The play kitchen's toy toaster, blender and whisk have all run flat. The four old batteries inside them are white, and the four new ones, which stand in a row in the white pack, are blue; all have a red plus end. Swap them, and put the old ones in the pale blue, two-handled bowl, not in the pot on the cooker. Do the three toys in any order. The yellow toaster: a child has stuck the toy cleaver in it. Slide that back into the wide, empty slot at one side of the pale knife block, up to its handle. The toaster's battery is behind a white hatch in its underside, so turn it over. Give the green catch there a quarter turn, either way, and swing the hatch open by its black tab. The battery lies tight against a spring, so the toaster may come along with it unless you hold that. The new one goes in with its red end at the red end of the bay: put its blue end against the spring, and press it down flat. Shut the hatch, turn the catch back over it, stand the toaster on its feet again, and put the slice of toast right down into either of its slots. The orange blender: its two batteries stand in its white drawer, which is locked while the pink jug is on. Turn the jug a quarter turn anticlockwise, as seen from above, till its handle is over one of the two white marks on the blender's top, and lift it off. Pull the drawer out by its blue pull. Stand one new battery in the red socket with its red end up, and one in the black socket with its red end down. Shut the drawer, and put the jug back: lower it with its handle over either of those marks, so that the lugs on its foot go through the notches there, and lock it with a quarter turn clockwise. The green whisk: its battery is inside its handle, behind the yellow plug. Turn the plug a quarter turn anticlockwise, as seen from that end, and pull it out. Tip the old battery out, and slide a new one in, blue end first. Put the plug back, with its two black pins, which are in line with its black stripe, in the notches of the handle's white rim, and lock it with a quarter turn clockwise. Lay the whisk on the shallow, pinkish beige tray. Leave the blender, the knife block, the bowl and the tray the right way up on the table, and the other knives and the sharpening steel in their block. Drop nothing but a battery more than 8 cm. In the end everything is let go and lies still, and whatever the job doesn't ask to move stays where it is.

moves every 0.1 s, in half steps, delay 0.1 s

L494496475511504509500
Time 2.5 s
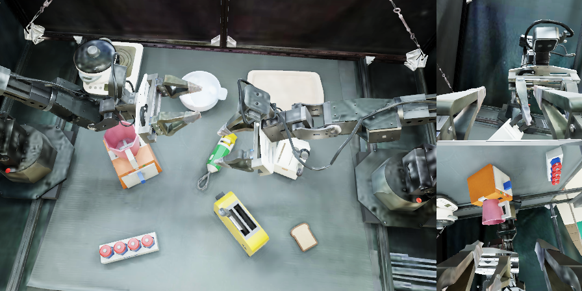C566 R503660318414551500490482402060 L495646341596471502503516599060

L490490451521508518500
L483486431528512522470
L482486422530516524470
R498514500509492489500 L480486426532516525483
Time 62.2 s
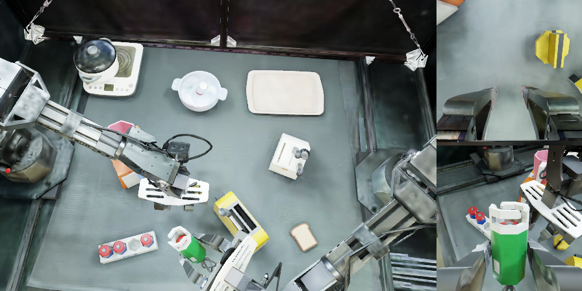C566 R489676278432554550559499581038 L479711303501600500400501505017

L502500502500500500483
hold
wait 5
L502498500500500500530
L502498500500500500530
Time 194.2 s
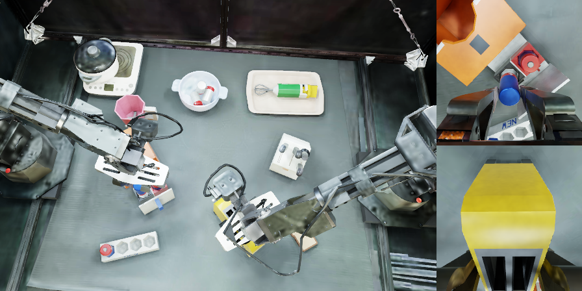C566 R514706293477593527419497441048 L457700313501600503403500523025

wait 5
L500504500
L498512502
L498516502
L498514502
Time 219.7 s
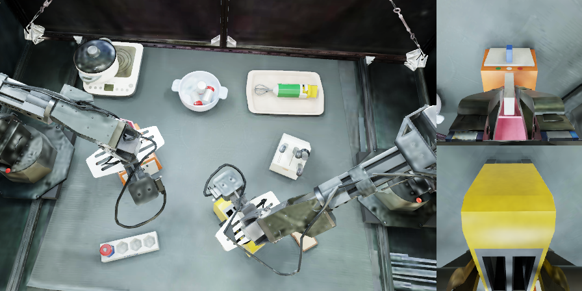C566 R514706293477593527419497441048 L455685325492598517588499547012

L498496500502510498490
L500502502502506500490
L500508502502504504490
L500510502
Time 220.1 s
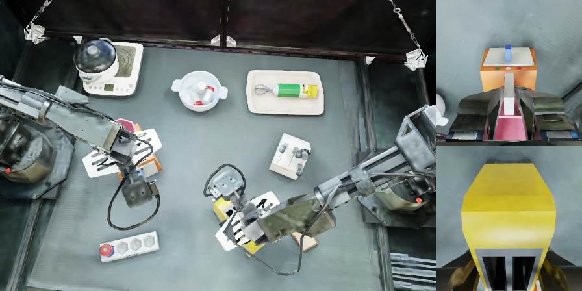C566 R514706293477593527419497441048 L455685325493598518590498544012

L500508502
L500506502
L500506502
L500506502
L500506502
L500506502
L500506502
L500506502
L500502500502502502524
L500498498502502502524
L500498498500502502518
hold
R494456498498500504490 L509468493498502496500
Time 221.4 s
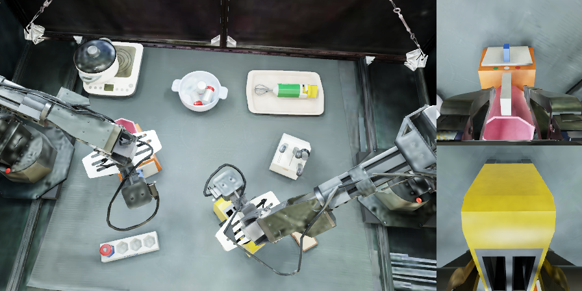C566 R514706293477593527419497441048 L454685325492598519590499543034

R488412495497498508490 L515436489497502492500
R487420491485504519490 L517424483497498488500
R493450487472512526490 L515430483499494488500
R493482483466514529490 L518446477499488482492
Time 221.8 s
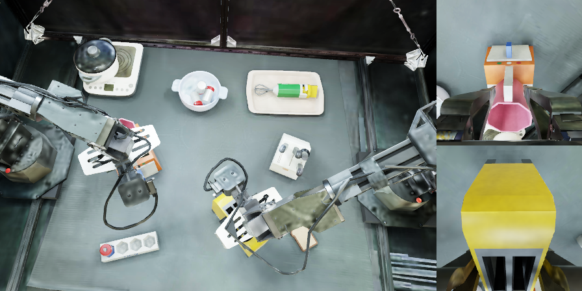C566 R513697292472593523419490442048 L455677324494598519590497544034

R495494482464514529490 L524452472500484474492
R490494477464514529490 L529460464498484472495
R490494473464514529490 L533464462498484472500
R488498471464514529490 L535472461500484474500
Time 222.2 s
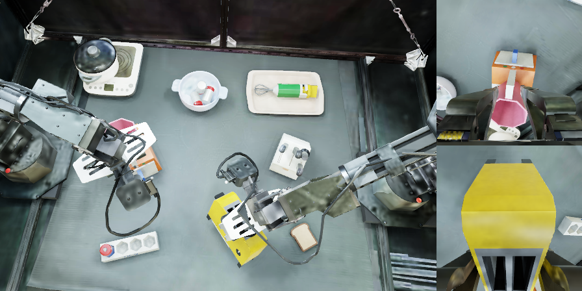C566 R511696289458591507418466454048 L458671319504598519584486553027

R488500469462514529490 L537480457500484476500
R486500471462514529490 L540482455500484474500
R486500471462514529490 L540478455500484474500
R486498471460512527490 L542474453498484472500
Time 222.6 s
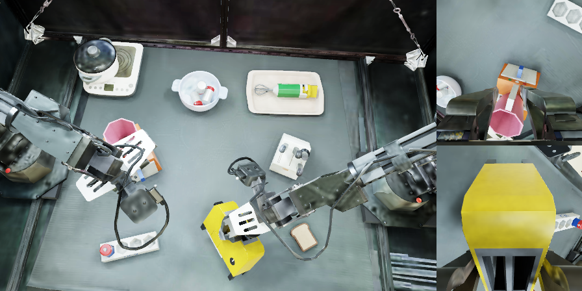C566 R508696283442581491423442475048 L463668311517596520574474563027

R488496471460510527490 L542472453498484472500
R488498475460512525490 L544472451496484470500
R490502477460514523490 L542470451496484470500
R492502479460512521490 L542470451496484470500
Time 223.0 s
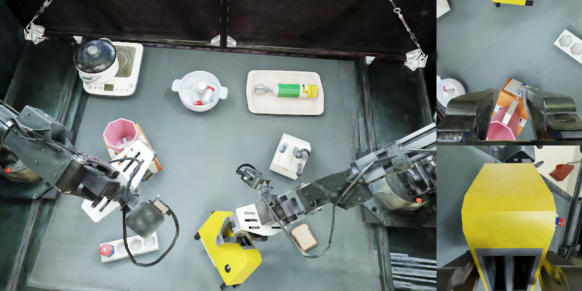C566 R506695278429567478432427496048 L469664303530593522561464571027

R494498479460510521490 L542472451496484470500
R493492481460508523490 L544472453496484468500
R495490482460510523490 L544470453494484467500
R497486486458512521490 L542470455494484467500
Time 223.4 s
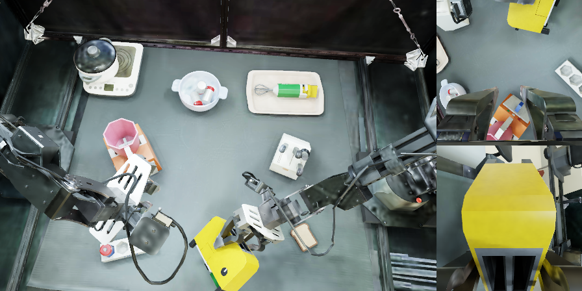C566 R504693275420551468442420518048 L475661295542587524546457577027

R499482488458512521490 L542470455494484469500
R501480492458510521490 L540472455494484469500
R503478492458510521490 L539472457494486467500
R504476498458510521490 L539474459494486467500
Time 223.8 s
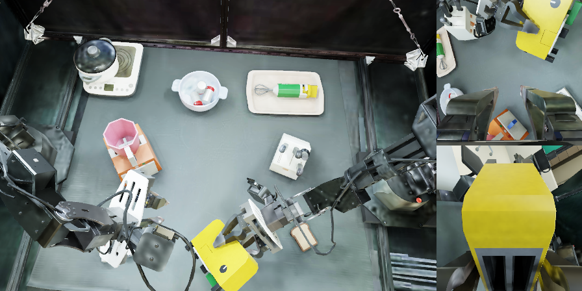C566 R504690275413534464453421540048 L480659289552581526532453582027

R506474502458510521490 L539472459492486467500
R506472506456510523490 L539472461492486467500
R507472513456510523490 L537472463492486467500
R509470519458510521490 L537474465492486467500
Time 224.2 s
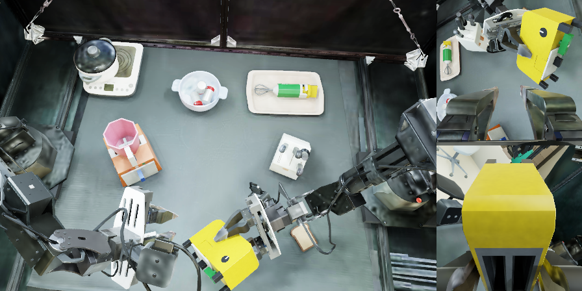C566 R504684276407510464468431565048 L485657281564571529514452587027

R508468525458508521490 L537476467492486467500
R510468533458508521490 L536478473492486467500
R507466541458510521490 L538478477492486467500
R508466549460510521490 L539484485492488469500
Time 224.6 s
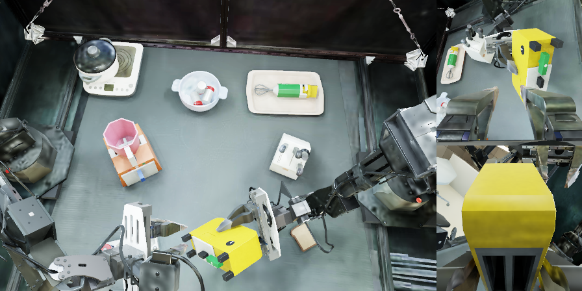C566 R504679280406492467477445580048 L490656277571563533499455589027

R508470547462508521490 L539488493494490473500
R509480537473506514490 L530486496496492480500
R506488523487506509490 L528490504499496486500
R505496510496504504490 L528492506499498492500
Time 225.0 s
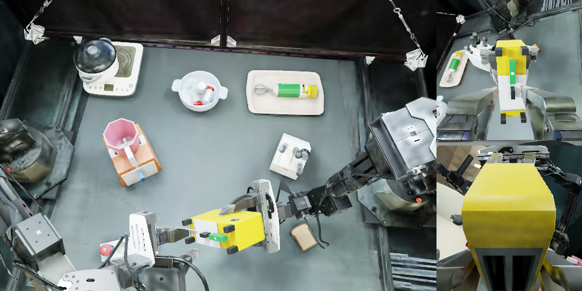C566 R505674287406477474485460590048 L495657275576554535488458590027

R506502506 L527492510498500494500
R504500504 L525492516498498494500
R504500504 L525492516498498494500
R504498504 L523494516
